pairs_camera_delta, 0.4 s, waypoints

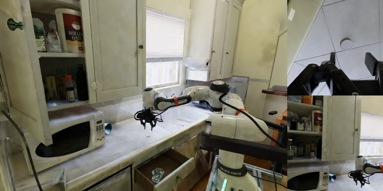R 39 271 1223, 2 92 38, -94 -11 31, 55. Camera 632, 0 -97 -24

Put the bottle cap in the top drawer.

position x=-1 y=+56 z=+16 rotation rx=-0.8 ry=-0.1 rz=-1.3 grip=+1
